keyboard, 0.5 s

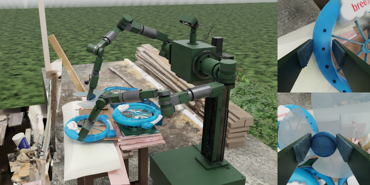R -308 660 1761, -29 96 -3, -12 0 99, 52. L -318 802 1481, -45 83 32, 24 -23 94, 41. Camera 855, 0 34 94, 100 0 0

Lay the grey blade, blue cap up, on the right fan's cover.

R> x41 L> a1 f3 s2 x41
